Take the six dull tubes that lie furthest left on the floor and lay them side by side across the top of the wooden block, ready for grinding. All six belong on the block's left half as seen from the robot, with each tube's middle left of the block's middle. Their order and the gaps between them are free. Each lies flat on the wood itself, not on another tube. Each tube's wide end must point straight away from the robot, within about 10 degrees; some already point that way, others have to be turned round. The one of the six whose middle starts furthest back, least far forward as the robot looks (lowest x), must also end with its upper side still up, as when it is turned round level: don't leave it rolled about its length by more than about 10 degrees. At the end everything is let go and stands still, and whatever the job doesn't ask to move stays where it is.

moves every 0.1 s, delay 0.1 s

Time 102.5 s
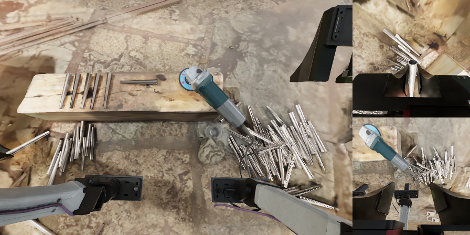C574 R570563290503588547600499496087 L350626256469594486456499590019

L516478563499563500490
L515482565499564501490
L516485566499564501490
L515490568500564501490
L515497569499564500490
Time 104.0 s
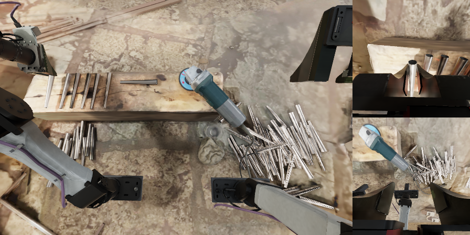C574 R570563290503588547600499496087 L371629333499594535600501503019

L499529498499505498490
L496524501501504499490
L496521503501503499490
L496521502501503499490
L496521501
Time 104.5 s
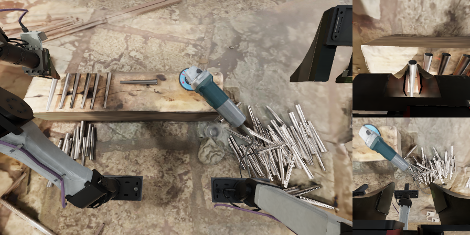C574 R570563290503588547600499496087 L372631332500594534600500500019

L496521502
L497519500
L497512500
L498504500
L498503501
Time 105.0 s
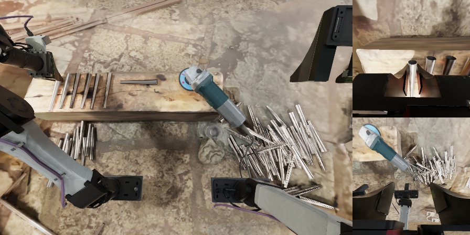C574 R570563290503588547600499496087 L372635332502594534600499498019

L499503500
L499502501
L499502500
L499502500
L499502500
L499502500
L499502500
L499502500
L499502500
L500500500500500500518
L500497500500500501518
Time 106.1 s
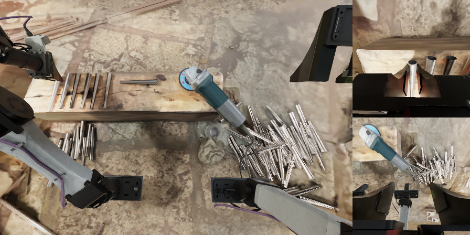C574 R570563290503588547600499496087 L371635332502594535600499498019

L500496499500500500516
L505496498
L506497498
L505499498
L505494498
L505489498
L505475498
L505462498
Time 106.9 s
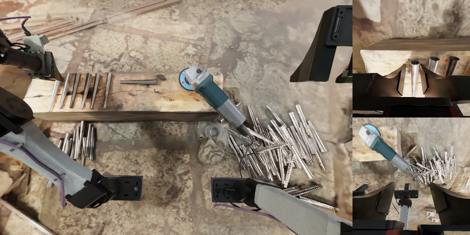C574 R570563290503588547600499496087 L369635333501593537600500497036

L510443487498499499507
L518430472498499498507
L529428448497499497516
L534419434499499499512
L535422431501499500513
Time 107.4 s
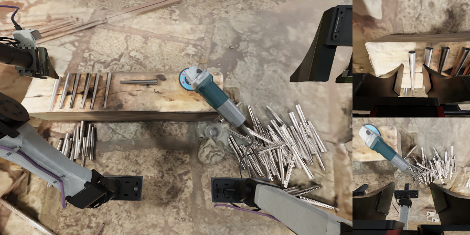C574 R570563290503588547600499496087 L373622324502594535600499497053

L532432437502500500506
L528452450501500499505
L525467460
L520476473
L516478482
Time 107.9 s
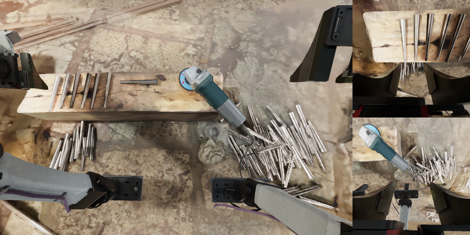C574 R570563290503588547600499496087 L379609308500593537600500498060

L514477487
L513476488
L513476487
L513476487
L512478489
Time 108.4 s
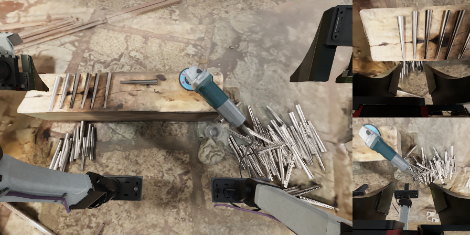C574 R570563290503588547600499496087 L380607307501593537600500497060

L510483491
L507492494
L504498497
hold
L499499502
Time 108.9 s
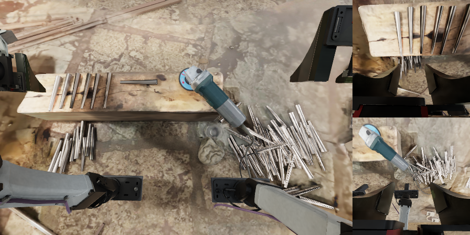C574 R570563290503588547600499496087 L383604304502593536600499497060

L498498503
L498499503
L499500503
L499502502
L499502501
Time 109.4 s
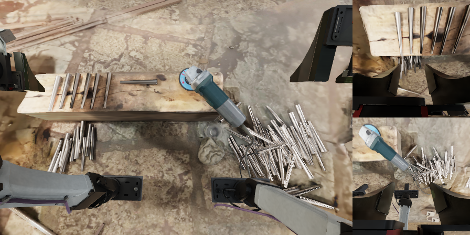C574 R570563290503588547600499496087 L383603305502593537600499498060

L499502501
L499502501
L499502501
L499502501
L499502501
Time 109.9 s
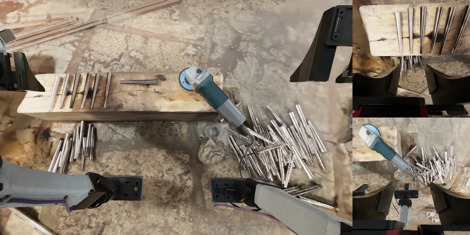C574 R570563290503588547600499496087 L383603305502593537600499498060

L499502501
hold
hold
hold
hold
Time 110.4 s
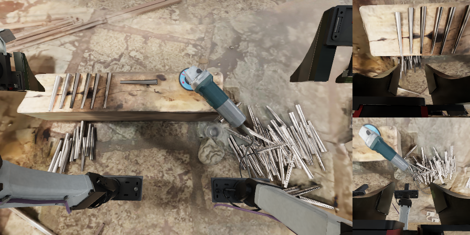C574 R570563290503588547600499496087 L383603305502593537600499498060

hold
hold
hold
hold
hold
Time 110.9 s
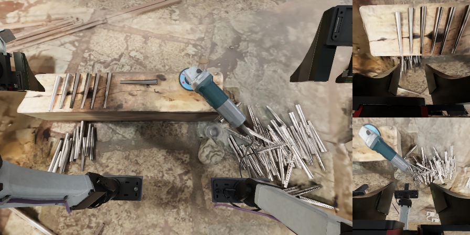C574 R570563290503588547600499496087 L383603305502593537600499498060

done
